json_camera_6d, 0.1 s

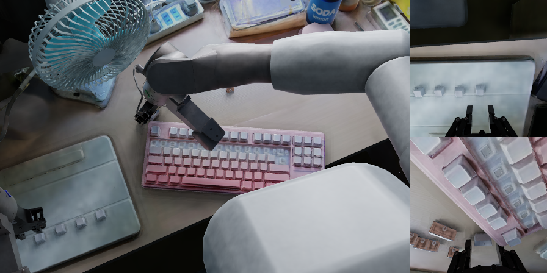R -115 -55 1066, -25 18 95, -63 72 -30, 38. L -313 168 908, 1 38 93, -93 34 -13, 23. Camera 986, 0 -38 -93
{"right": {"position": [-0.115, -0.055, 1.066], "rotation": [0.738, 0.672, 0.064, -0.629, 0.719, -0.296], "gripper": 0.038}, "left": {"position": [-0.313, 0.168, 0.908], "rotation": [0.365, 0.861, -0.354, -0.931, 0.339, -0.133], "gripper": 0.023}}

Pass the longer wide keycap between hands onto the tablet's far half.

{"right": {"position": [-0.114, -0.052, 1.071], "rotation": [0.738, 0.672, 0.063, -0.629, 0.719, -0.296], "gripper": 0.017}, "left": {"position": [-0.313, 0.168, 0.908], "rotation": [0.364, 0.861, -0.354, -0.931, 0.339, -0.133], "gripper": 0.021}}
